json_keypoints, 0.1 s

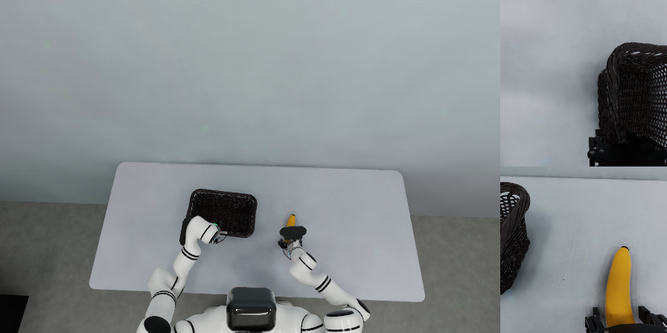R 322 -188 27, 42 0 -91, 2 -100 0, 62. L 358 116 96, 22 -3 -98, 96 -17 22, 43. Camera 57 -10 1371, 42 -1 -91, -4 -100 0
{"right": {"points": [270.9, -188.2, 135.9, 321.0, -146.7, 27.0, 322.3, -228.7, 27.3]}, "left": {"points": [332.2, 120.3, 213.2, 388.3, 110.8, 103.0, 327.9, 121.5, 89.3]}}

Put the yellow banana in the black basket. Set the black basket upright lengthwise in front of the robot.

{"right": {"points": [273.5, -187.4, 130.3, 323.6, -147.7, 21.5, 325.2, -225.6, 21.7]}, "left": {"points": [332.7, 120.9, 203.6, 380.8, 112.0, 91.5, 335.5, 120.0, 81.4]}}
